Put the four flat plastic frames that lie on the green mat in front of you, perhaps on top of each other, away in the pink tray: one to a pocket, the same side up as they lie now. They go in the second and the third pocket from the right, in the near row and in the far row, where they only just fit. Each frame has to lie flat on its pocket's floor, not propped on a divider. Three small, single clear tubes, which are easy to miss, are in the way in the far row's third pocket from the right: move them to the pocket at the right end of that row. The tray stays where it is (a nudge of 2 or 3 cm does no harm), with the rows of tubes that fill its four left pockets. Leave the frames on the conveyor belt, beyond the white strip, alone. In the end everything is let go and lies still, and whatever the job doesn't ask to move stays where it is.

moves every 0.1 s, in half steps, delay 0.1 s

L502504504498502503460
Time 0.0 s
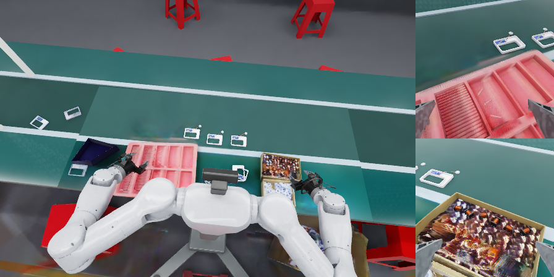C563 R620774341480559578596498527082e605705225 L422774360540559570587498452083e403690253

L503508507496502507460
L513520524486508520460
L521534538476516532469
L535540554470524538481
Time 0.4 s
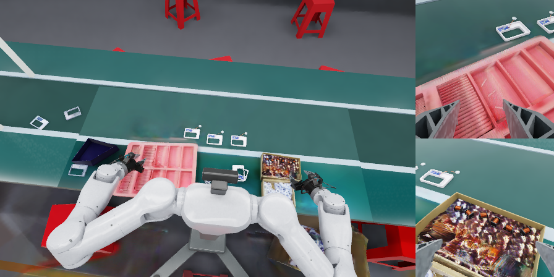C563 R620774341480559578596498527082e605705225 L423779364534572561585505447026e400691261

L538546560465528542493
L542548565464532541500
L541548567461532537500
L542548565459534534500
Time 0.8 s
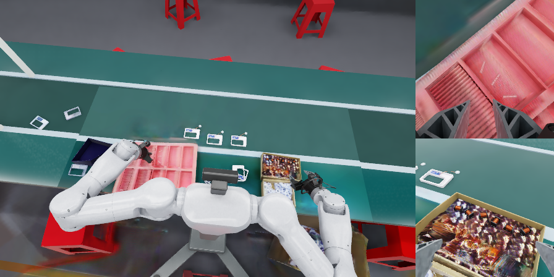C563 R620774341480559578596498527082e605705225 L428790375517594531569511429019e394696289

L541548567460534532500
L536540557467528524500
L532530547474522517500
L515520525484512511500
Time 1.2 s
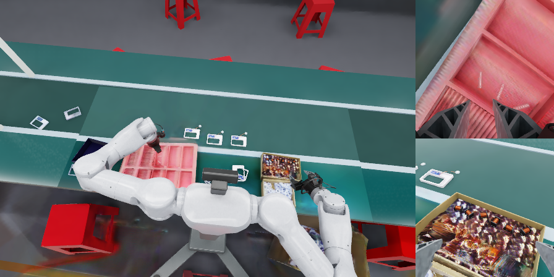C563 R620774341480559578596498527082e605705225 L434799385502600503552502414019e398704318

L508508514492504505500
hold
hold
hold
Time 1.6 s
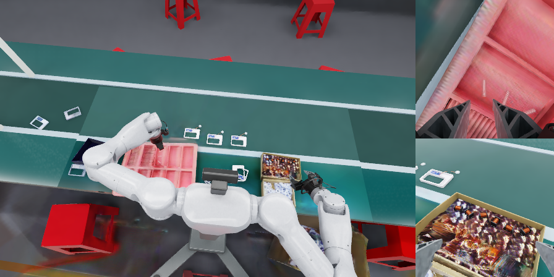C563 R620774341480559578596498527082e605705225 L435800387500600500550500413019e401705325

hold
L499504497
L499508497
L498524496500498500500
L499538495
L500548496
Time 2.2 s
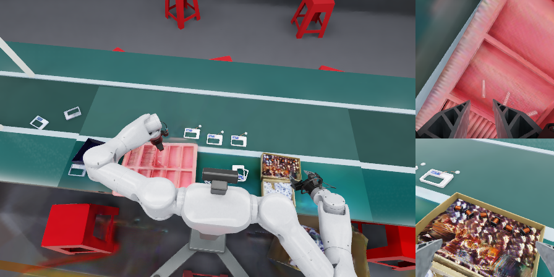C563 R620774341480559578596498527082e605705225 L435804386500600500551500414019e402706326

L501554498500498500500
L501546498
L501536498
L501518503
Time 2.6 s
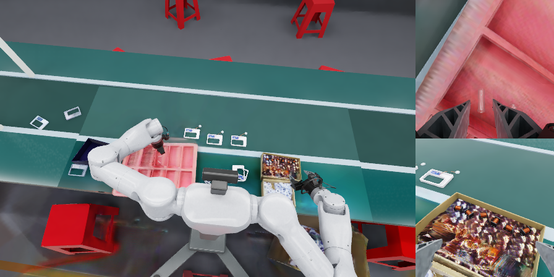C563 R620774341480559578596498527082e605705225 L435813385499600500552500414019e403709327

L502508501e503492507
L501502503501500498481e503488507
L499498502500502500481
L498500503502502501494
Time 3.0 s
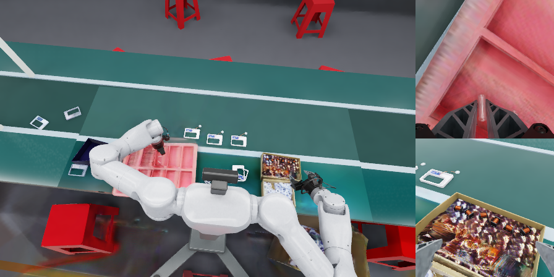C563 R620774341480559578596498527082e605705225 L435814386500600500552500414005e404709328

hold
hold
hold
L500494500
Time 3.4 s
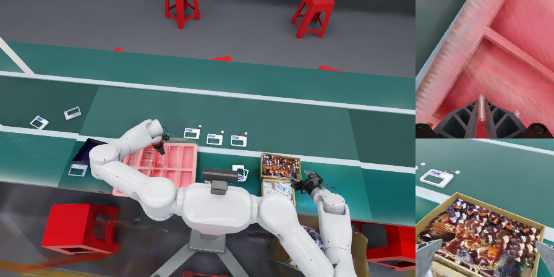C563 R620774341480559578596498527082e605705225 L435814386500600500551500414005e404708328

L500490500
L501474498
L501460498
L526462499
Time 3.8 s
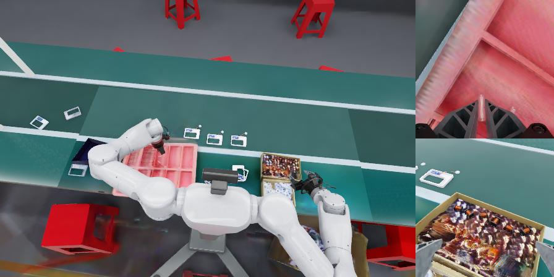C563 R620774341480559578596498527082e605705225 L436809386500600500551500414005e404707328

L550470498500504500496
L592484495501510498496
L621492493501512498496
L636500488498514499496e559468580
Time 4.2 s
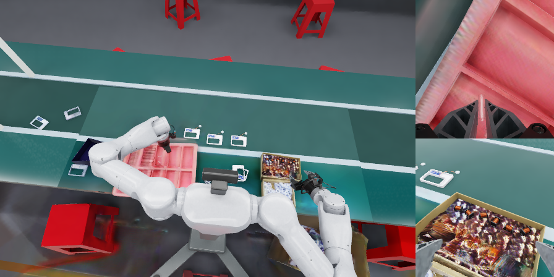C563 R620774341480559578596498527082e605705225 L453806384501600500548499412005e407706333

L629498491501516503496
L604502498502516504496
L585512495502512501496
L544528496
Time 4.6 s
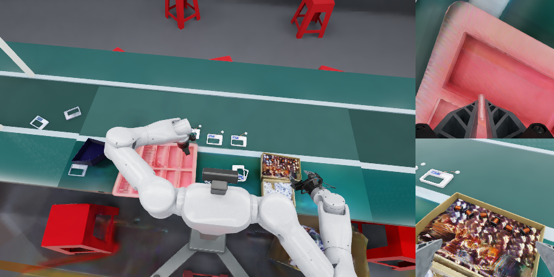C563 R620774341480559578596498527082e605705225 L475807383500600501540500408005e419703346

L518538497
L503532499e527490521
L501524498e527478521
L491510506
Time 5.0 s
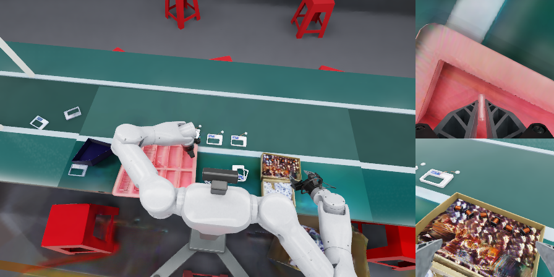C563 R620774341480559578596498527082e605705225 L478813382501600500540500408005e424703349

L495504504
hold
Le510486506
Le510486506
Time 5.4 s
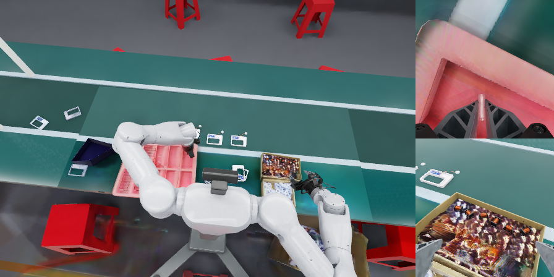C563 R620774341480559578596498527082e605705225 L478814382501600500540500408005e425702351

L496498502
hold
hold
L500500500498500499514
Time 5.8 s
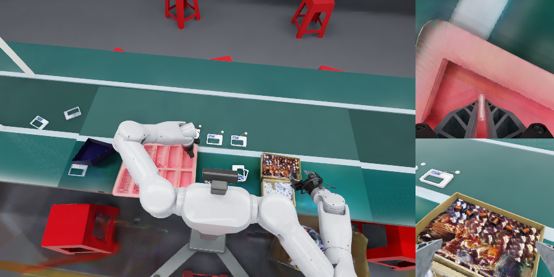C563 R620774341480559578596498527082e605705225 L478814383500600501539500408005e426701351

L500498500500500500513
L500494500500500500509
L501490498e519466511
L497474501e515450509
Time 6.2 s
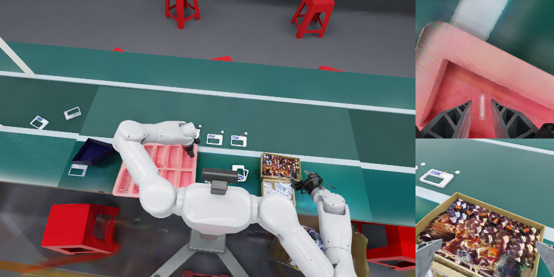C563 R620774341480559578596498527082e605705225 L478813382501600499540499408017e426698351

L492456505
L468458499502504501500
L441468493500506500500
L404484489498506499500e462452466
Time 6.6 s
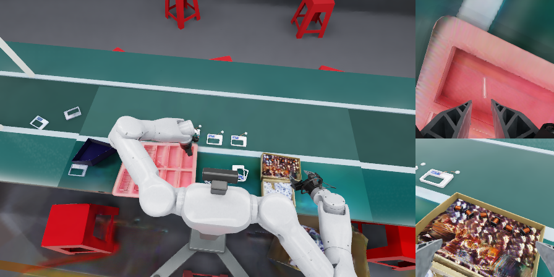C563 R620774341480559578596498527082e605705225 L472806382500600500536500407017e423690349

L382494487500508500500e456454457
L364496486500510504500
L370498483497510501500
L395498488500506500500
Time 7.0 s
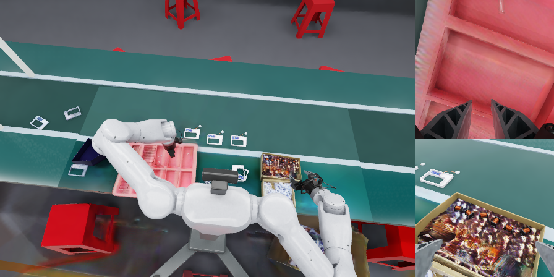C563 R620774341480559578596498527082e605705225 L447805379500600500527500404017e415683340

L421498492500502500500
L459498494
L482500499
L496500500
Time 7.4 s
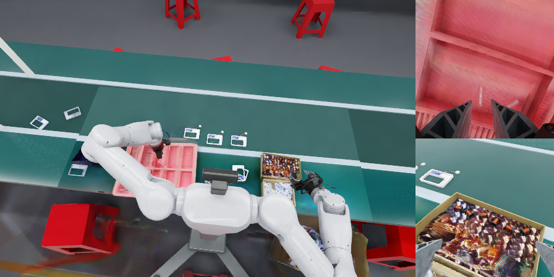C563 R620774341480559578596498527082e605705225 L437805378500600500526500403017e410681335

hold
hold
hold
hold
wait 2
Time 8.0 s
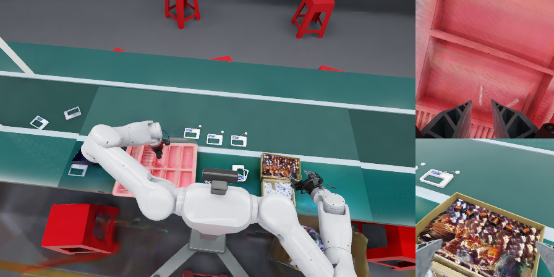C563 R620774341480559578596498527082e605705225 L436805378500600500526500404017e410682335

hold
L499502502
L497506501
L496518500
L494530499500498500500
L497536501
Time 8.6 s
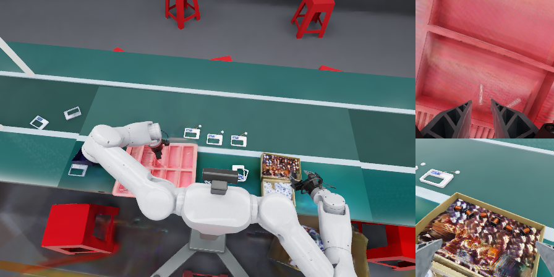C563 R620774341480559578596498527082e605705225 L435808378500600500527500404017e410683336

L500536500
L502526501
L502516501
L502508504
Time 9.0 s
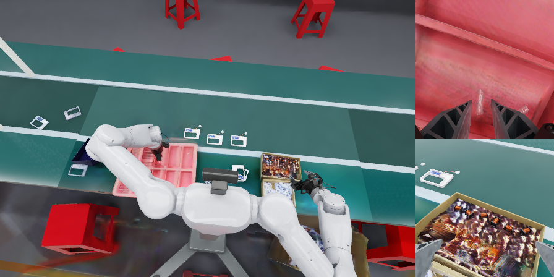C563 R620774341480559578596498527082e605705225 L435814377500600499528499404017e411686338

L502502504
L502500504502500501484
L503500502502500501483
L503500502500500500495
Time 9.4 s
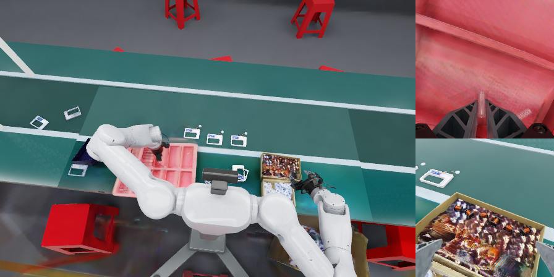C563 R620774341480559578596498527082e605705225 L435814378500600500528500404005e412687338

L504500500
hold
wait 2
L500494500
L500490500
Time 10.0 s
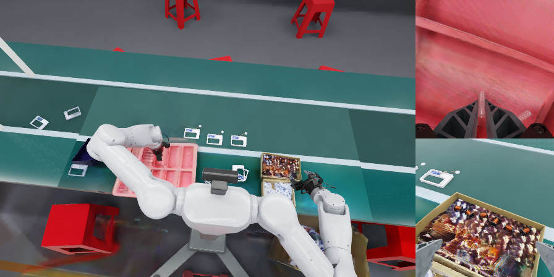C563 R620774341480559578596498527082e605705225 L435814378500600500528500404005e412686338

L500474500
L499462497500502500496
L526462499501510498496
L551470496500516500496
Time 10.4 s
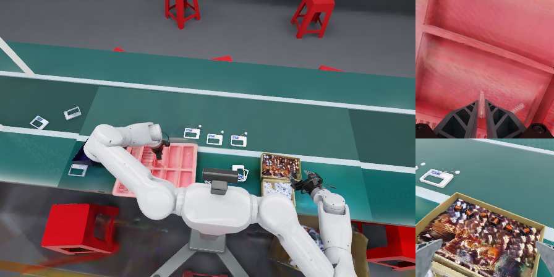C563 R620774341480559578596498527082e605705225 L437808378500600500525500403005e412683338

L589484493500530500496
L619494492502542501496
L631500488500546500496
L632502486500544500496
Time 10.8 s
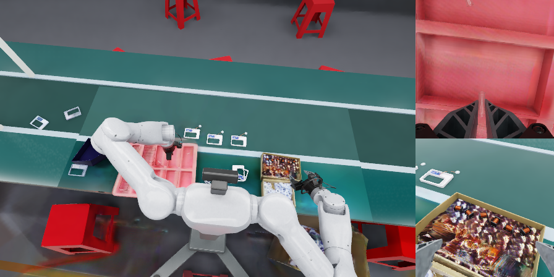C563 R620774341480559578596498527082e605705225 L459805376500600500499500400005e421681345

L608510491500536500496
L582518491500528500496
L543530495500516500496e530530523
L517536499500506500496e514534515
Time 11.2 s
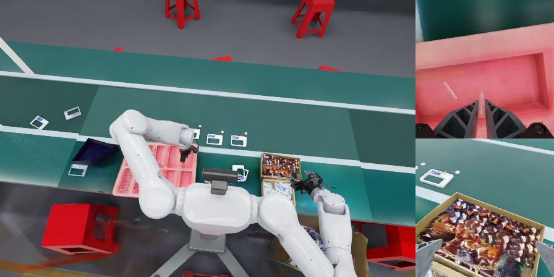C563 R620774341480559578596498527082e605705225 L477809375501600501478501402005e432683353

L503532499
L502522501
L502512501
L500504500
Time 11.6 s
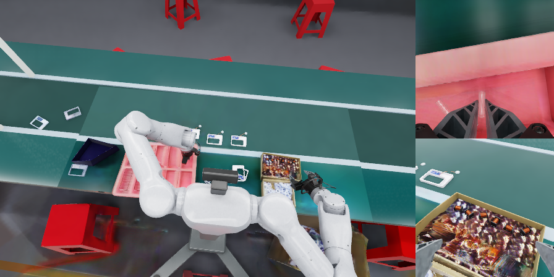C563 R620774341480559578596498527082e605705225 L477814375500600500479500402005e434687354

hold
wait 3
L499500502500500500514
L499498502500500500513
L499494502500500500509
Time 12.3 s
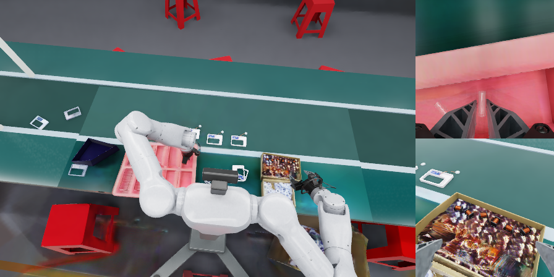C563 R620774341480559578596498527082e605705225 L477814375500600500478500402016e434687354

L500490500
L497474498
L494458499
L467460496499510502500
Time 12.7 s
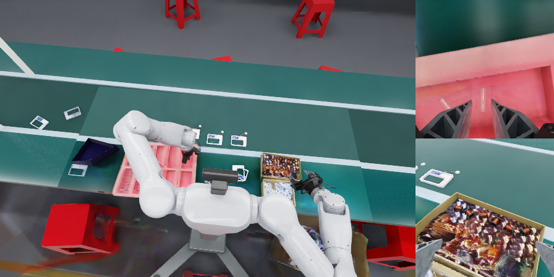C563 R620774341480559578596498527082e605705225 L477809375501600500478500402017e431684352

L440470492499520502500
L403484483500528500500
L379494481500536500500
L364500474498536503500
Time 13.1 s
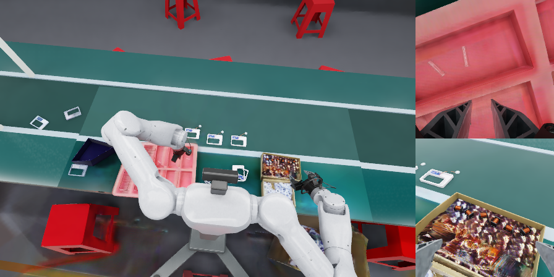C563 R620774341480559578596498527082e605705225 L460805373501600501456501410017e424677346

L366498475499538502500
L391498479499530502500e449488448
L415500486499520502500e460496457
L453500493500510500500
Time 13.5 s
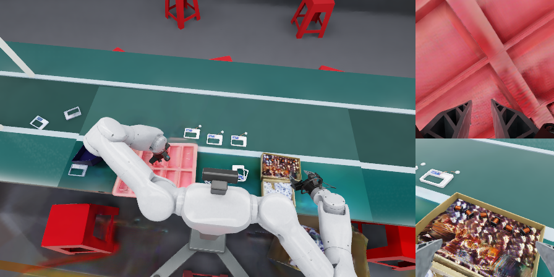C563 R620774341480559578596498527082e605705225 L438805369500600500435500424017e415673337

L478500498
L496498500
hold
hold
